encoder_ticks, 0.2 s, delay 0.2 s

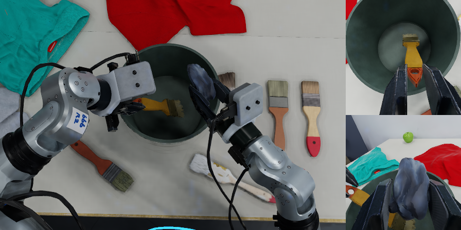R joints -37 -24 0 -32 62 57 -12, 351 -33 192, 77 62 -11, 59 -77 -25, 34. L joints -80 56 -36 -9 -22 73 -67, 325 74 171, 23 -53 -82, -95 -30 -7, 18. Camera 92 17 842, 30 0 -95, 5 -100 2
1625,1775,2043,1682,2756,2693,1910,34,1137,2683,1644,1945,1802,2875,1291,18

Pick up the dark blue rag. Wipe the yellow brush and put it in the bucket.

1623,1773,2038,1680,2758,2689,1909,0,1103,2651,1573,1993,1820,2913,1282,0
